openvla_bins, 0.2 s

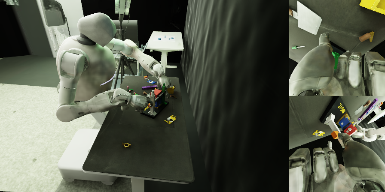R 18 64 1174, 40 39 83, -79 -31 52, 35, tips -54 -73 197, -51 -116 196, -28 -80 96, -7 -84 89, 10 -90 78. L 166 -13 1476, 6 83 56, 77 31 -56, 92, tips -56 43 197, -58 151 197, -25 77 97, -6 79 93, 13 85 83. Camera 816, 0 -85 -53

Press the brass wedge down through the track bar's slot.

128 128 128 128 128 128 100 128 128 128 128 128 128 128 128 128 128 128 128 128 128 128 149 128 132 164 171 118 245 128 128 128 128 128 128 128 128 128 128 128 128 128 128 128
